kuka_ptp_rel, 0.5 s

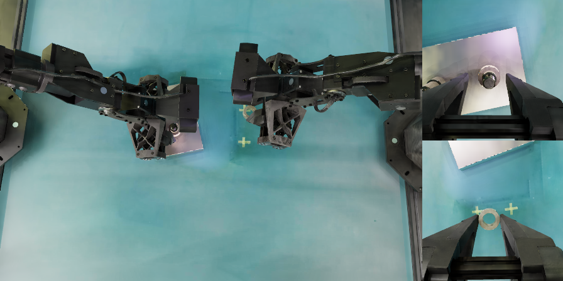R joints -4 -4 33 0 36 1, 25 -83 132, 4 42 -91, 100 -9 0, 24. L joints 1 7 36 0 23 0, 9 71 52, 1 -40 -92, -100 -3 1, 43. Camera -181 4 786, 22 -2 -97, 3 -100 3

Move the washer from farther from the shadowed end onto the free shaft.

R: PTP_REL {A1 0.04, A2 0.03, A3 -0.08, A4 0.04, A5 0.07, A6 0.21}
R: GRIP(12.9)
L: PTP_REL {A1 -0.06, A2 -0.05, A3 0.09, A4 0.16, A5 -0.13, A6 -0.13}
L: GRIP(43.1)
